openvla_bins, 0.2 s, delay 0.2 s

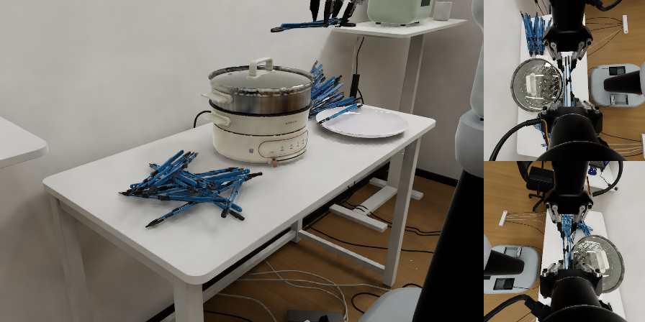R 230 -336 1042, -41 90 16, -73 -43 53, 23. L 177 -318 978, -1 79 61, 74 42 -53, 26. Camera 483, 0 -92 -40

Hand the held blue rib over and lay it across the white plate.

132 136 136 127 128 129 0 123 134 125 127 127 126 119
